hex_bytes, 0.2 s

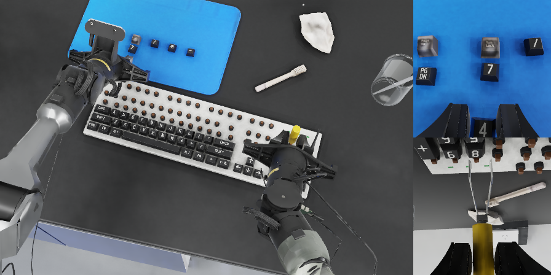R 157 875 338, 24 59 77, -96 0 29, 13. L -181 942 545, 17 73 66, 96 4 -29, 16. Camera 990, 0 93 36, 100 0 0

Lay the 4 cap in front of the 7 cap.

800800800800800800FFF82E81B8B07EA83E7E8FFF
